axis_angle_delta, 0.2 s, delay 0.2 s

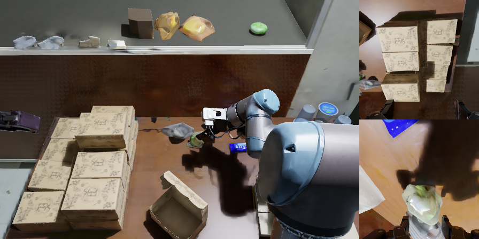R 653 -64 81, 27 58 -77, -90 43 0, 51. L 374 360 425, 50 -2 -87, 2 100 -1, 87. Camera -1 3 862, 68 2 -74, 1 -100 -1

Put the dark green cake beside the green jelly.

right position: 0.6 1.0 -2.3; rotation: 0.51 0.68 0.53 0.1; gripper: 6.1
left gripper: 8.8
